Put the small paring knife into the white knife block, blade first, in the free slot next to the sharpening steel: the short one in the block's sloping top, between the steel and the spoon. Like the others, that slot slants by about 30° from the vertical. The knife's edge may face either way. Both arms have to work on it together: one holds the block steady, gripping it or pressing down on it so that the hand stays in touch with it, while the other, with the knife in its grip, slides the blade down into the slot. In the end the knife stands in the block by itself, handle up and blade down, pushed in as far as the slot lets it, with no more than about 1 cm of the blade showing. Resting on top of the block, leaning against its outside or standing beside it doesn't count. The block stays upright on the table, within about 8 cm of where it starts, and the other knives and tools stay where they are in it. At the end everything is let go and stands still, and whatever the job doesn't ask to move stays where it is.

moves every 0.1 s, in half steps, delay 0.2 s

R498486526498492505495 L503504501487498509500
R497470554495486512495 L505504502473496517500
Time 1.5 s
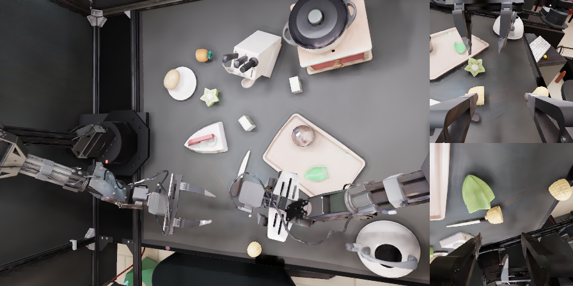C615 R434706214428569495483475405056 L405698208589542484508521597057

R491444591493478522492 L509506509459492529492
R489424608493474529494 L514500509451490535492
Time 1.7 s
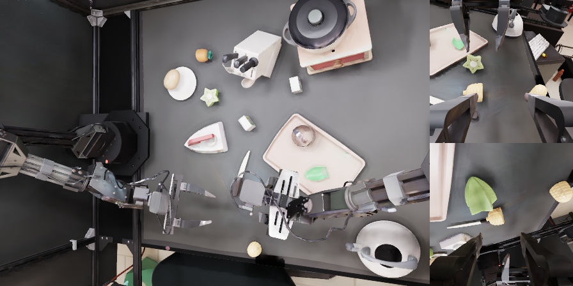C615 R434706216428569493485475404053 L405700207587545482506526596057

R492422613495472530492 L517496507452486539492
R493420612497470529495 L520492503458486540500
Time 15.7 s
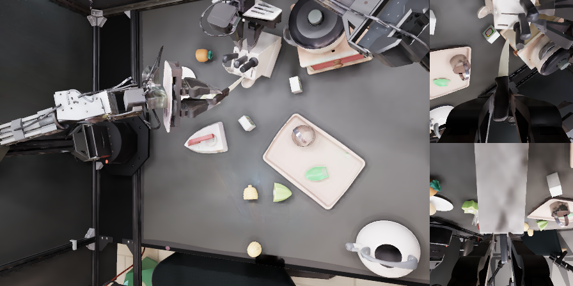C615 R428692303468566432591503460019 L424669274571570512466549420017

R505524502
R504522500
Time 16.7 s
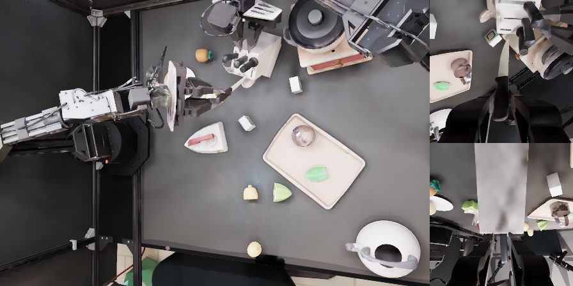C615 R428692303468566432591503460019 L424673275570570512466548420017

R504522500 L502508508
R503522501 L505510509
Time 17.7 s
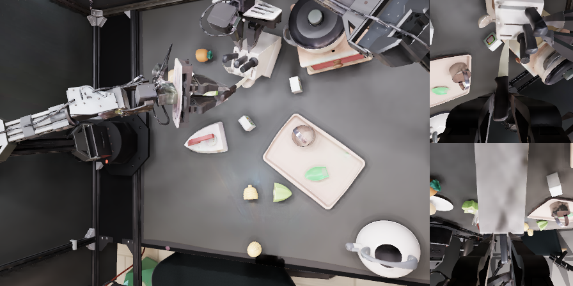C615 R428692303468566432591503460019 L425676277570570512466548419017

R505524502
R504526500
R503522501
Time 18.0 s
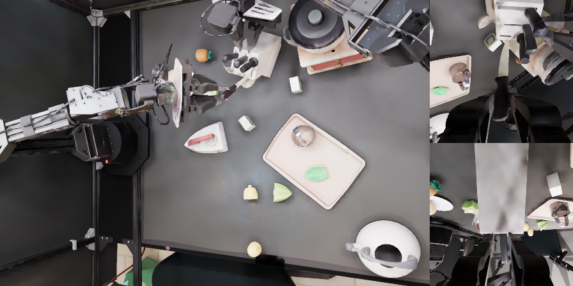C615 R428692303468566432591503460019 L425676277570570512466548420017

R504524500
R503524501
R503524501 L502500504
R504524503 L504500503
R503524501 L503502505
R503524501 L503502505
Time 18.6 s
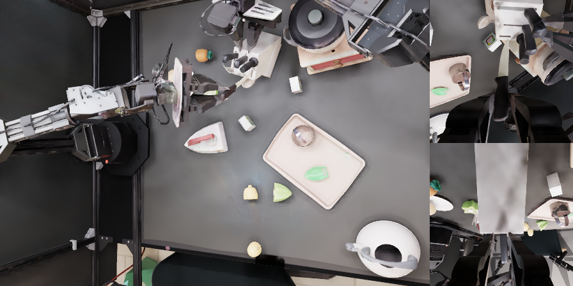C615 R428692303468566432591503460019 L425676277570570512465548420017

R503524501 L503504505
R504524503 L503506505
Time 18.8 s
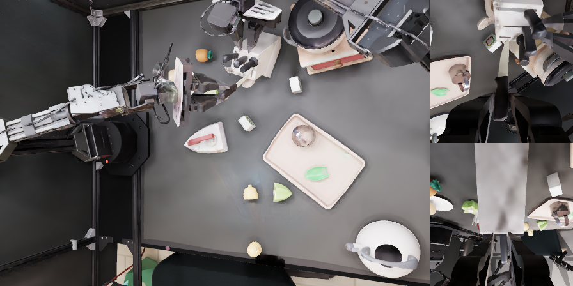C615 R428692303468566432591503460019 L425677278570570512465548420017

R504524503 L503506505
R504524503 L503508505
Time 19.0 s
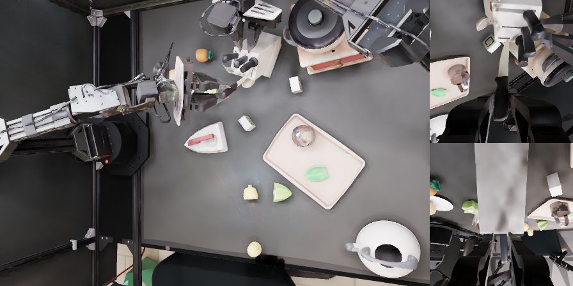C615 R428692303468566432591503460019 L426677278570570512466549420017

R504524500 L503512505
R503524501 L503512505
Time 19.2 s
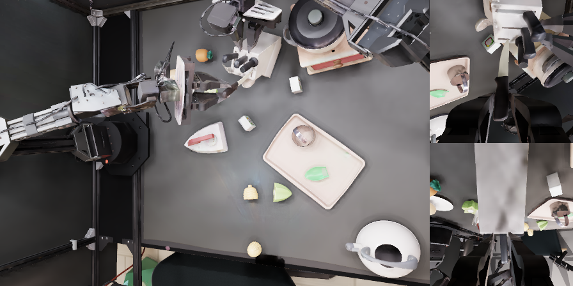C615 R428692303468566432591503460019 L426678279571570512466549420017

R503524501 L504512507
R503524501 L505512509
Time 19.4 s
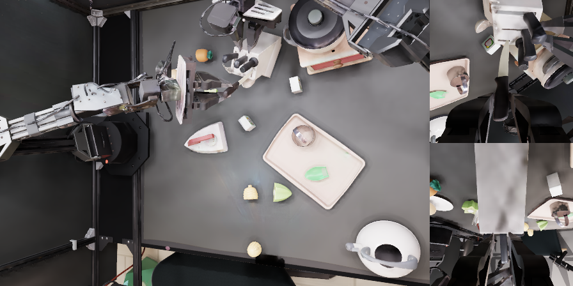C615 R428692303468566432591503460019 L426679279570570512465549420017

R503524501 L503508505
R504524503 L501504502
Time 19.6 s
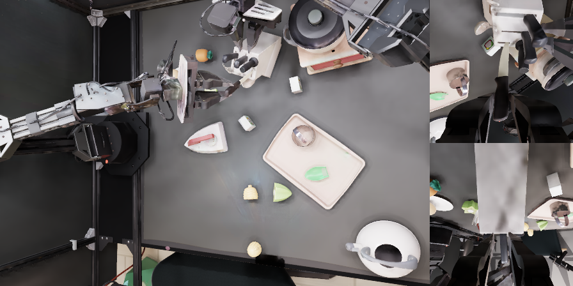C615 R428692303468566432591503460019 L427680280570570512465549420017

R503524501
R503524501
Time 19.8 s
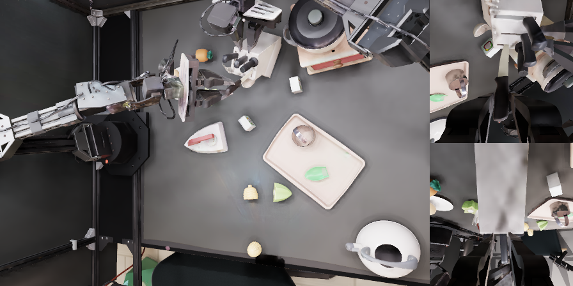C615 R428692303468566432591503460019 L427680280570570512466549420017

R504524503
R503522501
R505524502
R504524503
R504524503
R504524500
R504524500 L502504504498500501490
R503524501 L502510508496498502490
R504526503499500494500 L503512514
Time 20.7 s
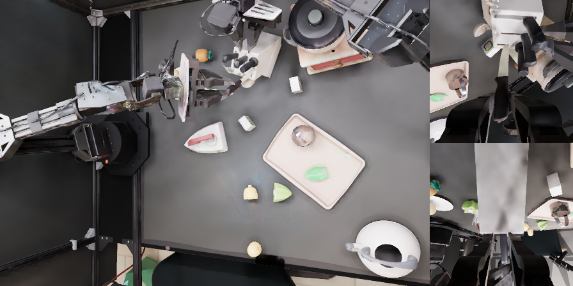C615 R428692303468566432591503460019 L427681280570570512465548420017

R505524502 L506512515496498500490
R503522501 L506512515
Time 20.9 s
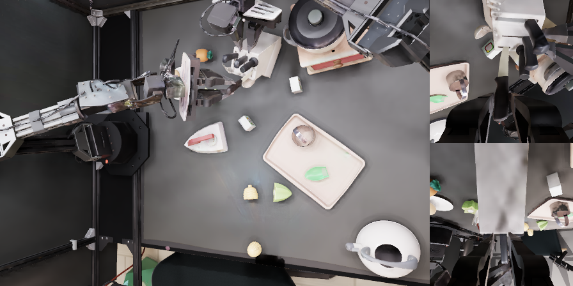C615 R428692303468566432591503460019 L427682281570571512465547419017

R504524503 L506512515496496500490
R504522503 L507512512
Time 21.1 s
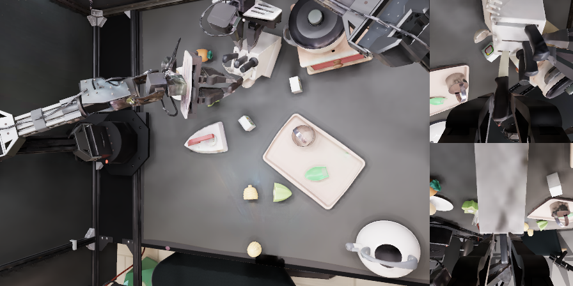C615 R428692303468566432591503460019 L427684282569571511465547419017

R504524503 L508514511
R504524503 L507514510
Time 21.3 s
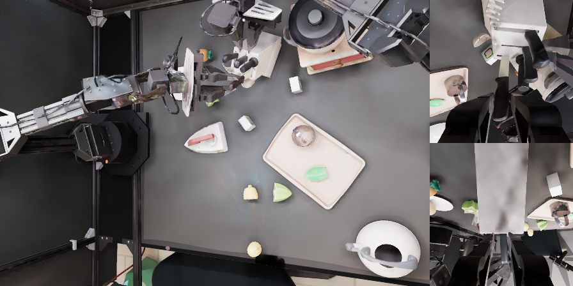C615 R428692303468566432591503460019 L427685284569571511466545418017

R503524501 L507514510
R504524503 L506516511
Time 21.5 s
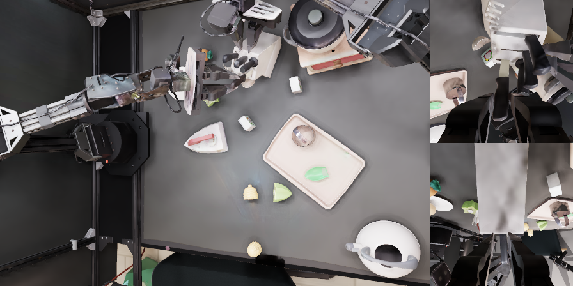C615 R428692303468566432591503460019 L428687285569572511466545417017

R503524501 L506518511
R503524501 L506518511
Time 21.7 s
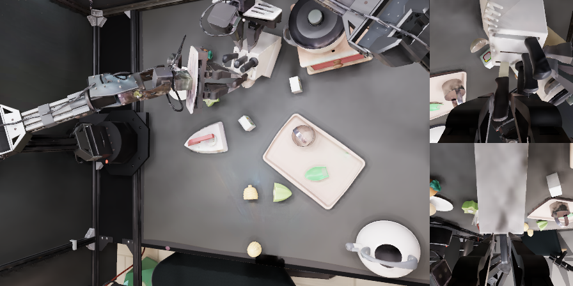C615 R428692303468566432591503460019 L428688285569571511466546418017

R503524501 L503520510
R502524499 L502514508
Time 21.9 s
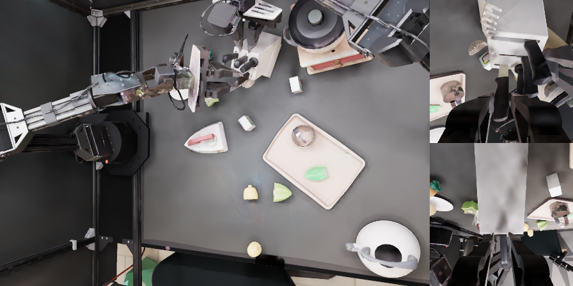C615 R428692303468567432591503460019 L429689286570571511466546418017

R502520499 L501514506
R502522499 L501514506
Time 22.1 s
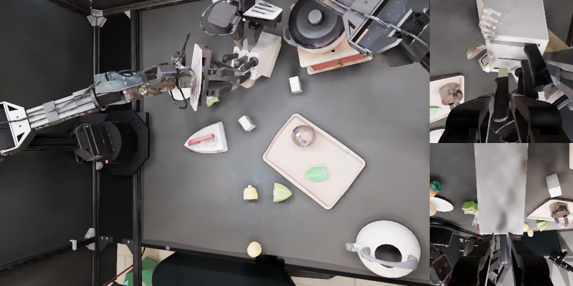C615 R428692303468567433591503459018 L429690287570571511467546418017

R502524499 L501516506
R501520497 L502516508
